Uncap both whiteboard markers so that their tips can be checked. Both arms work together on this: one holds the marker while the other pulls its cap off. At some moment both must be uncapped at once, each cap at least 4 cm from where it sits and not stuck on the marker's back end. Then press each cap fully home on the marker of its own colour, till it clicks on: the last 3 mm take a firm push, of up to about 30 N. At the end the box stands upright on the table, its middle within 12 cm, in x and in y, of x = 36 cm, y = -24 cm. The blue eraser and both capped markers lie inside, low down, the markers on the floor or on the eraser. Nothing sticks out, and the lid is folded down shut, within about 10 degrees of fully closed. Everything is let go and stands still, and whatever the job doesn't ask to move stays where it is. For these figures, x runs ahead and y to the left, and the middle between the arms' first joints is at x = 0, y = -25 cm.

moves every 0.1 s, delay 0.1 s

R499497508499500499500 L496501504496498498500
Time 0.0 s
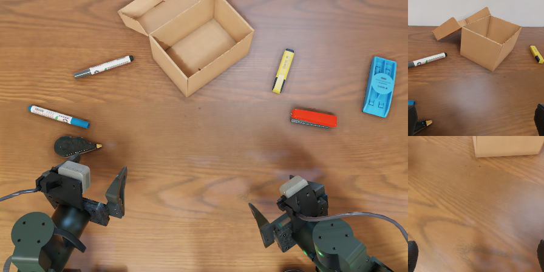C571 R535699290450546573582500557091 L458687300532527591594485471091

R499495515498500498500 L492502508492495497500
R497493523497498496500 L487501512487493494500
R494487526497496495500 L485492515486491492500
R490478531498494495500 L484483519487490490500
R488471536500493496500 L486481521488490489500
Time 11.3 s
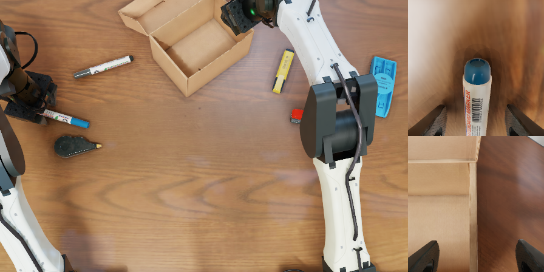C571 R520709393462582543577502563059 L418728337514599495527501596046

R501501500500500499460 L506505494498501499460
R501501500500500499461 L505505494498501499477
R500501500499500500480 L504505494498501499487
R500501500499500500495 L504505494498501499487
L504505494498501499487
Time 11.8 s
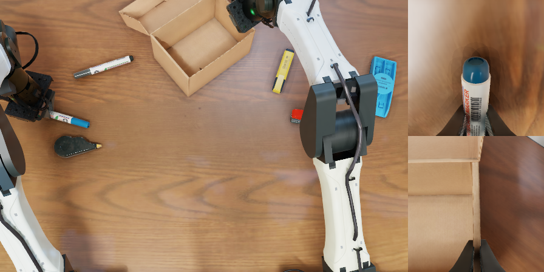C571 R521709393463582543578502563005 L418728337514599495528501596015

L504505494
L505505494
R503500490500505500496 L503496496
R506500481500510500496 L502487498
R511500464498517499496 L502474500
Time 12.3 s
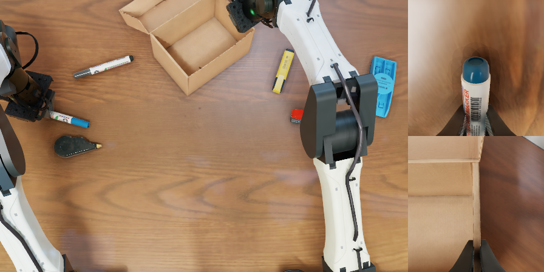C571 R521709394463581545579502562005 L418728336514599494528502596015

R513501454496522499496 L501462508
R511500462496517498496 L500467512504501501490
R512499461497519499496 L511467506505502501490
R515499459498522499496 L522465497505503501490
R515499463497519499496 L521466496505502501490
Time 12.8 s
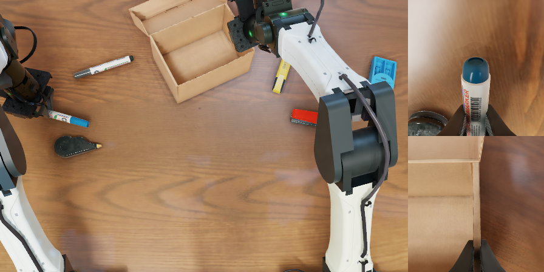C571 R524709382473581552590502544005 L420722335516598489529506596015

R513498466497518499496 L525469489505502501490
R513498467499518499496 L529476483504501501490
R514498462499519499496 L536479478503502501490
R511497471499515499496 L526481488504501501490
R508497472499515499496 L525482488505500500490
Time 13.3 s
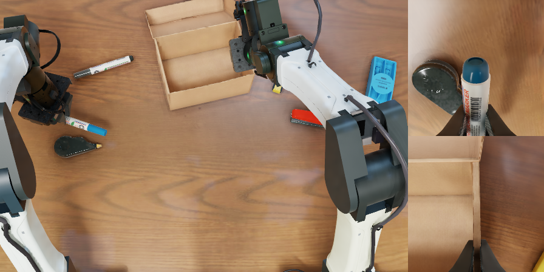C571 R526709371484582555597502526005 L431716329514598489533506594014

R506497469499516499496 L528485485504500500490
R505497463500519499496 L535485479503501500490
R505496471500514499496 L527485488504501500490
R505496471500515499496 L526486487504500500490
R505496469500516499496 L529488484504500499490
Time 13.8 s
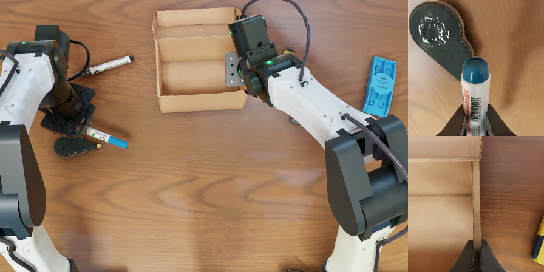C571 R526709362494582556600502508005 L443713322513599488536506593014

R503496463500518499496 L537488478504501499490
R505496471501514499496 L528488486504500499490
R506496472501515499496 L527490486504499499490
R506496469501517499496 L530493484504499498490
R504495464501519498496 L537493478503500498490
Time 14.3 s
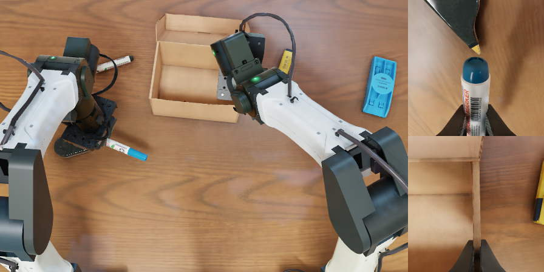C571 R524709352504583556599502489005 L455713315511599489539505592014

R506495472501514498496 L527491485503500498490
R508495476502513498496 L527493486503499498490
R510496477502513498496 L531495484503499497490
R509495475502513498496 L537496479502500497490
R510494479502511498496 L536495480502500497490
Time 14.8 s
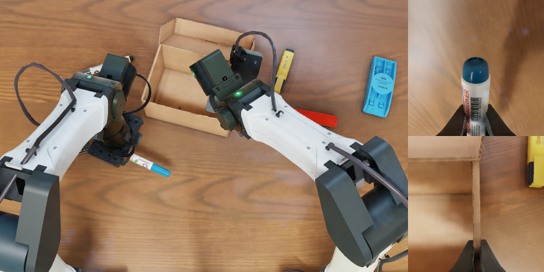C571 R522709343513583554596502473005 L467713308510599490542505591014

R511494484502509498496 L533495482502499497490
R511494489502506498496 L523494487502498497490
R511494492502504498496 L513493492502497497490
R511494493502502498523 L506492497502497497490
R511495493502501498523 L504492498502499497490
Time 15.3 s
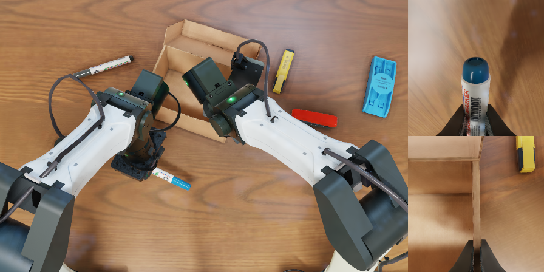C571 R522709340517583553594502466008 L476714303509599490542506590014

R510494493502501498516 L504492499503500496490
R509492495502501498500 L504492499503500496490
R508491496503501498500 L504492498502500497490
R508491496503501498500 L504492498502500497490
R507487495503501499528 L504492499502500497490
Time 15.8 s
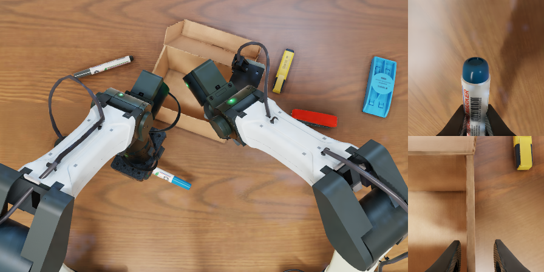C571 R523710339518583552594501466026 L476714303509599490542505591014

R507483495502501499528 L504492499502500497490
R506468493503501499515 L504492499502500497490
R503453494504501500500 L504492499502501497490
R498453501507501502500 L504492499502501497490
R496448501509499504500 L504492499502501497490
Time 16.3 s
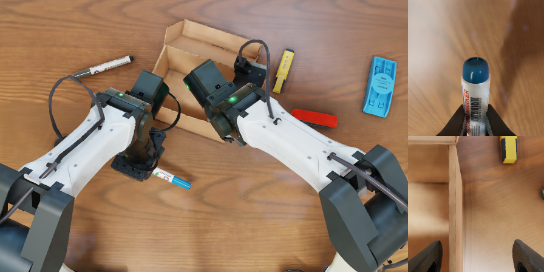C571 R525706335521585549594496466054 L477714303509599490541505591014

R498449494506496502500 L504492499502501497490
R497456486506490503500 L504492499502501497490
R493462483507484505500 L504493499502501497490
R493477475505478505500 L503495498
R496494466501474502500 L502499498
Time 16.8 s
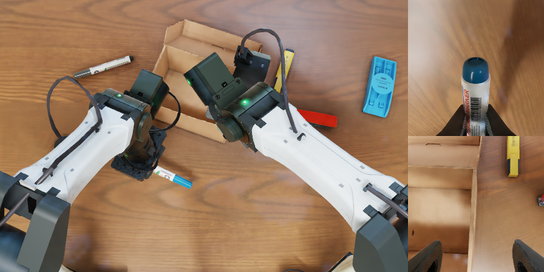C571 R522691333511582556597504474054 L477713303511599492542503591014

R495502463499471501500 L501500498
R494503462499470501500 L500500498
R493501463500470501500 L500500498
R492501463501469502500 L500500498
R492502463501469502500 L500500498
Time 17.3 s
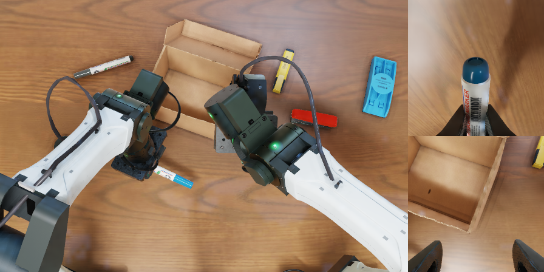C571 R519691320489581557599509506054 L478712303511599492542502591014

R492504462501469502500 L500500498
R490506464502469502500 L500500498
R488508466503469502500 L500500498
R485512470505470502500
R484516473508470503500
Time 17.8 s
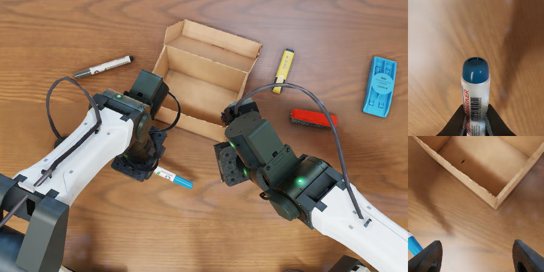C571 R515692309466579551591513540054 L478712303512599492542502591014

R484519475509470502493
R485520474509471501493
R484519474510471501493
R485518475509472502500
R491514479507478501500
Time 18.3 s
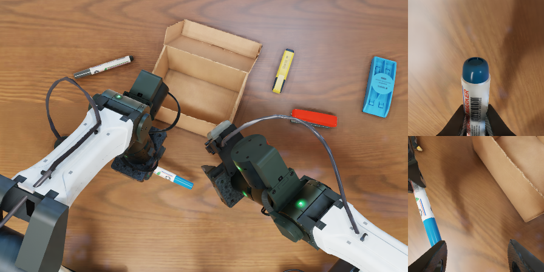C571 R507698303446570546572510569046 L478712303512599492542502591014

R492512480506480501500
R492512482506482501500
R493513483505483501500
R495515483504485499500
R498513485502489499500
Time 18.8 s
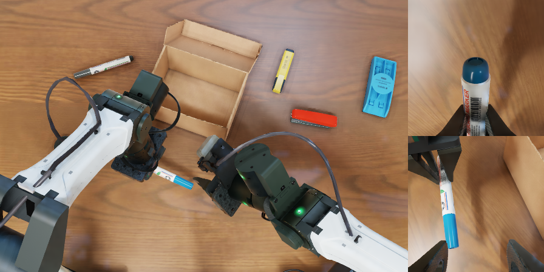C571 R503701299435564540556506583046 L478712303512599492542502591014

R498512486502490499494
R498511487503490500494
R498513486503489500500
R498514485503489500500
R500512486501491499500
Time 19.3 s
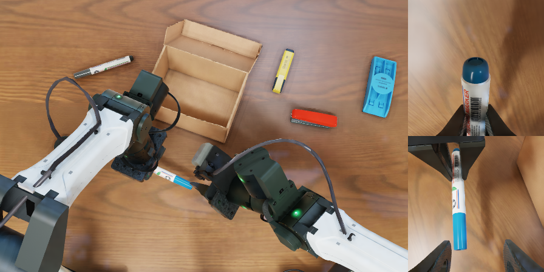C571 R501703297430562536548503588040 L478712303512599492542502591014

R502510488500493499500
R502507490500495499500
R503507490500496499500
R504507491500497499500
R504507491500497499500
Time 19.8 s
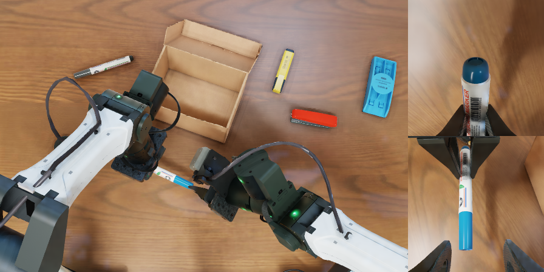C571 R500704296429561534544502590040 L478712303512599492542502591014

R504507491500497499500
R504507491500497499500
R504507491500497499500
R502503494
R500499497
R499497499
R500497499
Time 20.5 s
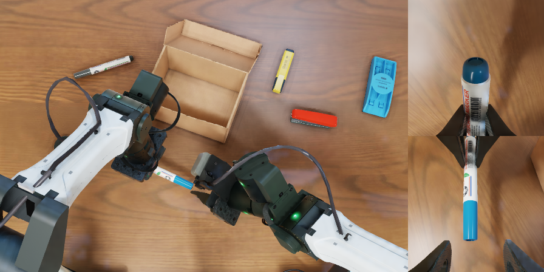C571 R501706294429563532542502591040 L478712303512599492542502591014

R500497499
R500497499
R500497499
R500497499
R500497500
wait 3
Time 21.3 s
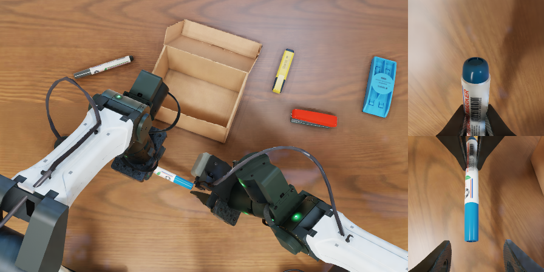C571 R501706293428562532542501591040 L478712303512599492542502591014

R496504501
R492509502
R490514502
R493519501497500497500
R495518502497501497500
R495514503498502498500
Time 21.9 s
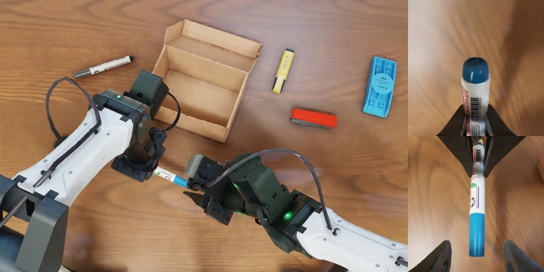C571 R497708294426561530539501592040 L478712303512599492542502591014

R496511503
R497510504498502499500
R497511504498503498500
R496511504498503498500
R497509504499503499500
